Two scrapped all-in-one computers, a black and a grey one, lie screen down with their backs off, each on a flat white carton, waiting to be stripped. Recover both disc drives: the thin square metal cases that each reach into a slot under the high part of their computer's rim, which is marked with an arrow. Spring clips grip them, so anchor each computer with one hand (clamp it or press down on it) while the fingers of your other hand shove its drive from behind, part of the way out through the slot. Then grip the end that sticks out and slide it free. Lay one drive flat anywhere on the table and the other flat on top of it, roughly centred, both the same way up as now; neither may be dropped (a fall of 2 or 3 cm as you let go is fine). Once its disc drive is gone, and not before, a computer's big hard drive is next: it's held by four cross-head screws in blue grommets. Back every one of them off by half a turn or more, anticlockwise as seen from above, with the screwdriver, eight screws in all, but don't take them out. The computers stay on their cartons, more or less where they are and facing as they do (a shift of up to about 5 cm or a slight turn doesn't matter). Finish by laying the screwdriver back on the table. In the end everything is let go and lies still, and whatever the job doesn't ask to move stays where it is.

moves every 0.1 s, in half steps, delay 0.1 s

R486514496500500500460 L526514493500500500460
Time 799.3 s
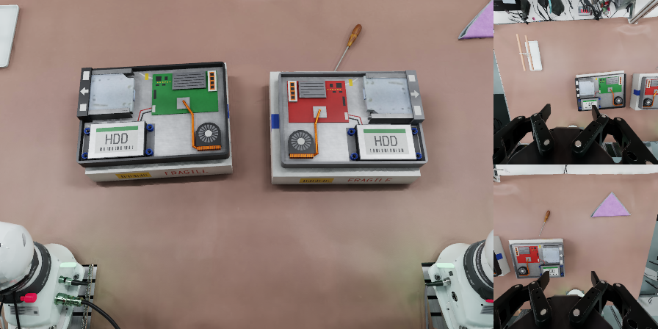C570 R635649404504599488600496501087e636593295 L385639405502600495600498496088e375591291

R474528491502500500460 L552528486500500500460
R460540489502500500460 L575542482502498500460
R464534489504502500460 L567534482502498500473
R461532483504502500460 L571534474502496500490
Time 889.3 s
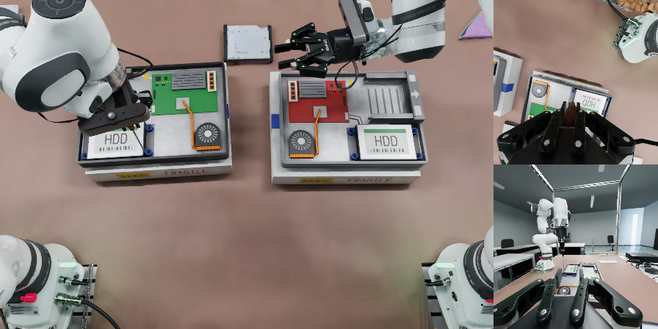C570 R516686383402504483483501599039e629604317 L434696345498600499405497469024e360591260

L500510506502504496490
L500510506502504496490
L498508504
L498506502
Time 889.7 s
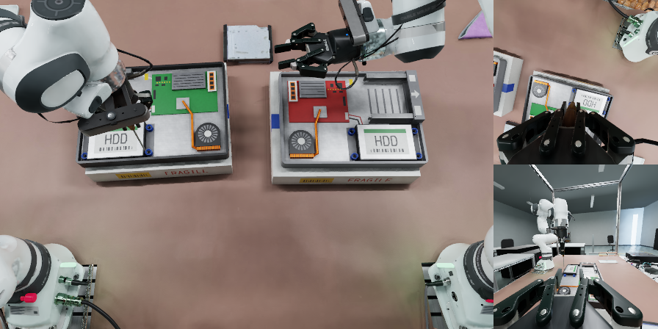C570 R516686383402504483483501599039e629604317 L434697346499600499405499470024e360591260

hold
hold
hold
hold
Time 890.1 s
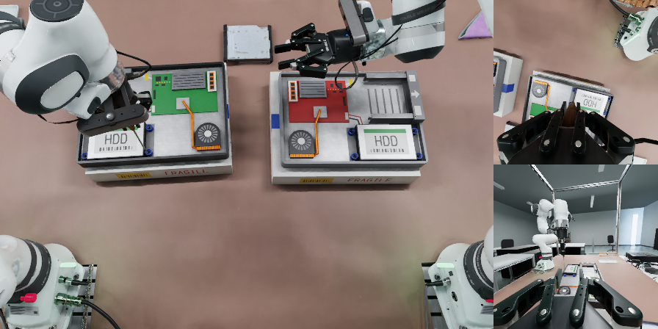C570 R516686383402504483483501598039e629604317 L434698346499600500404499471024e360591261

L504504502
L506510504
L504510504
L504514502
L504516502
L504516502
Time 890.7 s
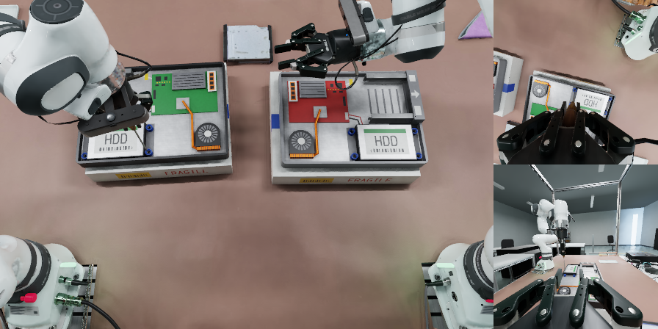C570 R516686383402504483483501598039e629604317 L434699346500600500404500471024e360591261

L504516502
L502516500
L502518500
L502514500
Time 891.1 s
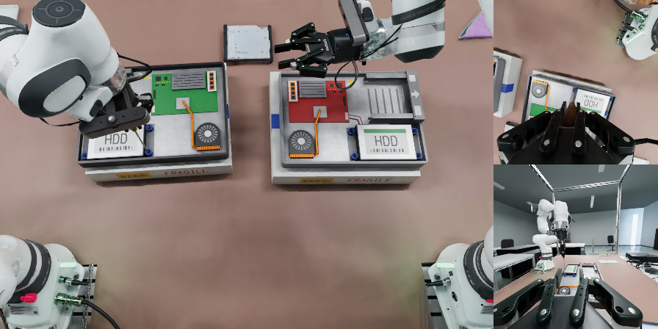C570 R516686383402504483483501598039e629604317 L434700346500600500404500471024e360590261

L502512500
L502508502
L502506502
L504504502
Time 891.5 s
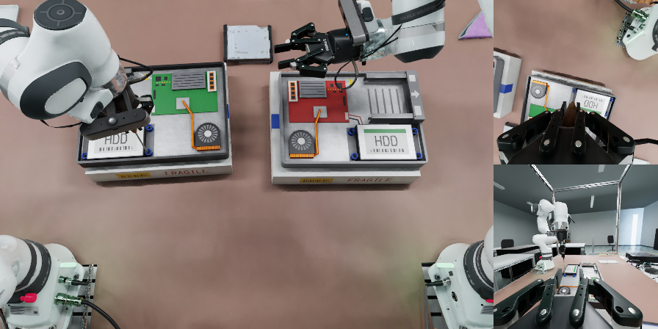C570 R516686383402504483483501598039e629604318 L434701346500600500404500471024e360590261

L504504502
L504504502
L504504502
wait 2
L502496502
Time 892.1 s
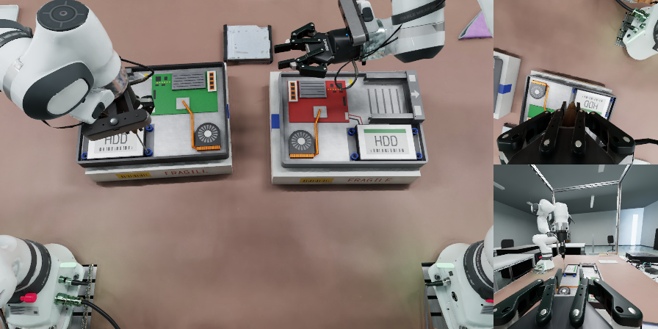C570 R516686383402504483483501598039e629604318 L434702346499600500404499471024e361590262

L502494502
L502496500
hold
hold
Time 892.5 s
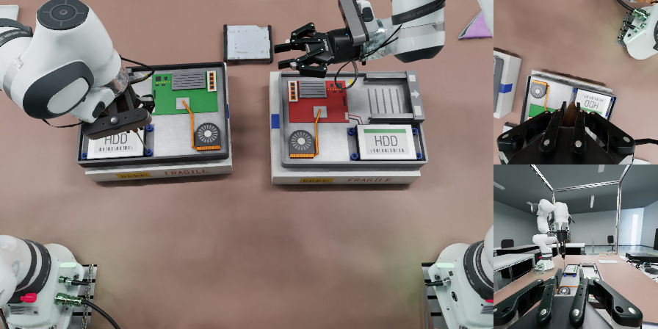C570 R516686383402504483483501598039e629604318 L435702347499600500404499471024e361590262

hold
L500470498
L498442500
L504438500
L510444500
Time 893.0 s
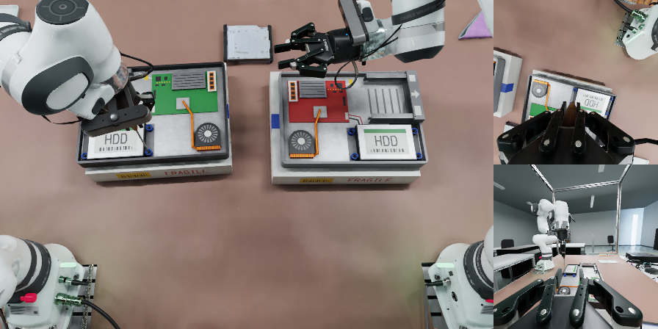C570 R516686383402504483483501598039e629604318 L435698348499600500404499470024e361590262

L508470494
L504492488
L502506484
L499514482
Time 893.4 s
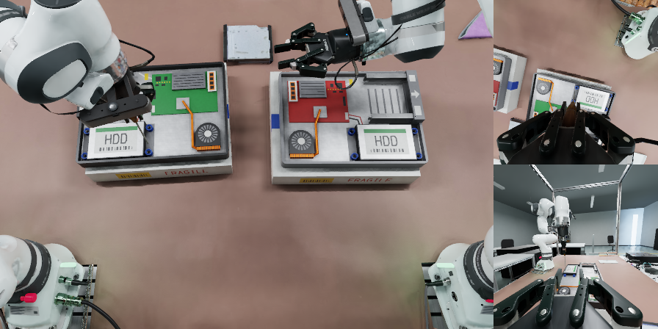C570 R516686383402504483483501598039e629604318 L436694349499600500404499470024e361590262

L500520484
L502524484
L504520488
L506514490
L506510492
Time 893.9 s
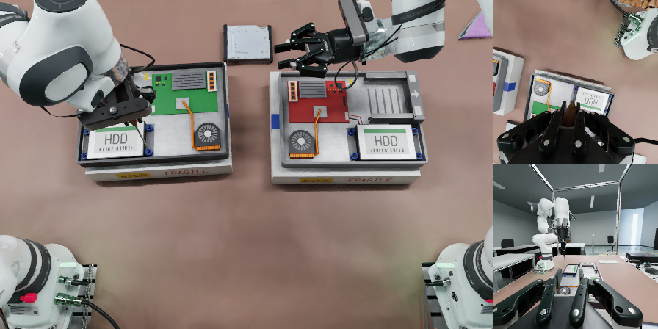C570 R516686383402504483483501598039e629604318 L435697348498600499404498470024e361590262

L506508492
L506506492
L506506492
L506506492
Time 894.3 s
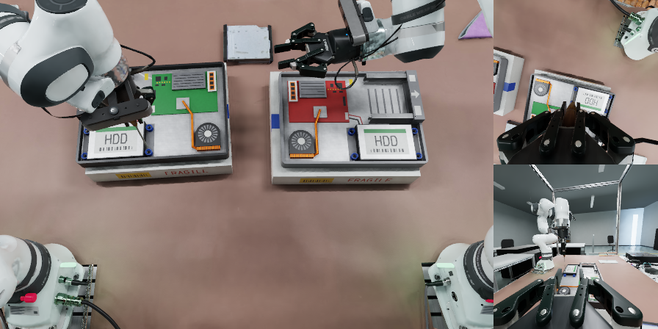C570 R516686383402504483483501598039e629604318 L436697348499600499405499470024e362590263

L504504492
L504500492
L502498494
L500496496
